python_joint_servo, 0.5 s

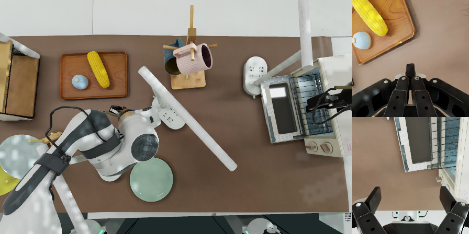R joints 2 2 -6 -92 -1 86 -1, 534 -440 304, -15 0 -99, -2 -100 0, 88. L joints -23 7 -13 -120 44 128 -36, 565 195 114, 38 38 -84, -30 -81 -50, 2. Camera 456 -6 864, 11 0 -99, -1 -100 0
right.servo_j([0.028, 0.038, -0.098, -1.611, -0.022, 1.504, -0.023])
right.gripper.move(0.088)
left.servo_j([-0.405, 0.126, -0.225, -2.087, 0.770, 2.232, -0.624])
left.gripper.move(0.002)

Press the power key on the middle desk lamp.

left.servo_j([-0.494, 0.178, -0.284, -2.041, 0.932, 2.163, -0.546])
left.gripper.move(0.000)
